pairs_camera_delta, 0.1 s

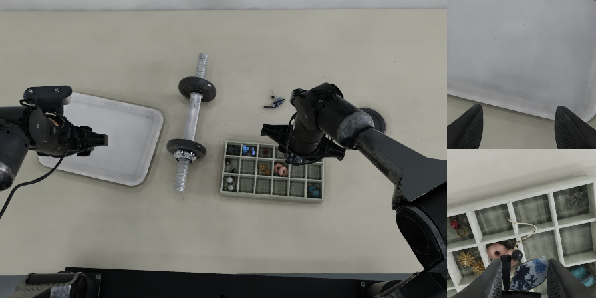R 157 11 820, 1 37 93, 94 30 -13, 32. L -294 -10 765, 1 10 99, 100 1 -1, 50. Camera 855, -1 -36 -93

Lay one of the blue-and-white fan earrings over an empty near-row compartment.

R: position x=-18 y=+48 z=-10 rotation rx=-0.5 ry=-3.4 rz=-10.6 grip=-5 | L: position x=+0 y=+0 z=+0 grip=-1
